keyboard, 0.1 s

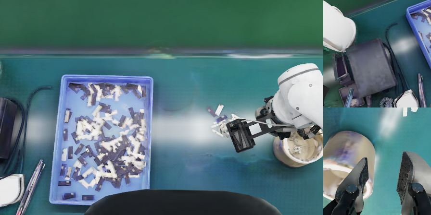R 259 870 191, 0 100 1, -33 -1 94, 35. L -448 691 175, 32 57 76, 93 -2 -38, 120. Camera 984, 0 97 26, 100 0 0

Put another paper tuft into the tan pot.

R> a16 f16 w7 z8
